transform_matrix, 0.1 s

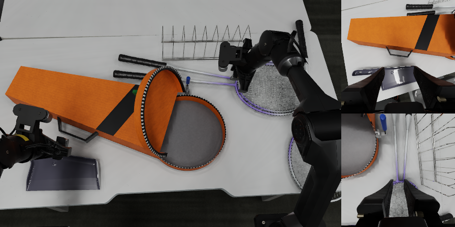R 472 -236 106, 19 20 -96, 97 -19 15, 25. L 257 286 166, 45 -12 -89, -25 -97 0, 72. Camera -1 6 908, 39 -4 -92, -5 -100 2
right matrix: 0.150 0.970 0.190 0.472 0.963 -0.187 0.195 -0.236 0.225 0.153 -0.962 0.106; gripper: 0.025
left matrix: 0.856 -0.255 0.450 0.257 -0.226 -0.967 -0.117 0.286 0.465 -0.001 -0.885 0.166; gripper: 0.072

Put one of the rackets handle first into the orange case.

right matrix: 0.127 0.978 0.164 0.474 0.970 -0.157 0.183 -0.243 0.205 0.136 -0.969 0.101; gripper: 0.026
left matrix: 0.856 -0.256 0.449 0.257 -0.227 -0.967 -0.117 0.286 0.465 -0.001 -0.886 0.166
